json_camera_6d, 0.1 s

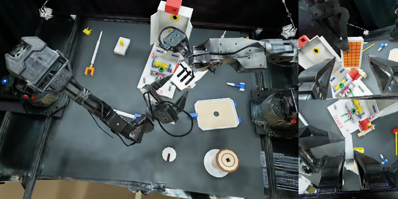R 112 -71 655, -15 12 98, 71 -68 19, 18. L 97 -49 677, 71 -68 18, 64 73 25, 66. Camera 802, 1 -38 -93
{"right": {"position": [0.112, -0.071, 0.655], "rotation": [-0.689, -0.724, -0.017, 0.709, -0.680, 0.186], "gripper": 0.018}, "left": {"position": [0.097, -0.049, 0.677], "rotation": [0.303, 0.065, -0.951, 0.635, 0.730, 0.252], "gripper": 0.066}}

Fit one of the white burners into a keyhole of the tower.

{"right": {"position": [0.112, -0.071, 0.655], "rotation": [-0.689, -0.724, -0.016, 0.710, -0.679, 0.187], "gripper": 0.000}, "left": {"position": [0.105, -0.053, 0.680], "rotation": [0.309, 0.076, -0.948, 0.627, 0.733, 0.264], "gripper": 0.066}}
